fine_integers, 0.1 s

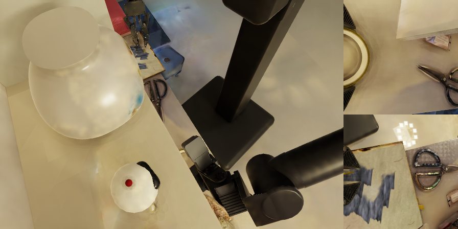R 224 -280 44, 33 55 -77, 86 -51 0, 18. L 425 181 14, -7 -63 -77, -99 10 0, 79. Camera 573 316 719, -29 -36 -89, -74 67 -3
22412,-28035,4450,-23189,-13235,-8418,1793,42514,18139,1354,17126,-19007,6134,7919

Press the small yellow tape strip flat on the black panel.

22479,-27567,4113,-23116,-13322,-8394,0,42514,18139,1354,17133,-19012,6130,6514
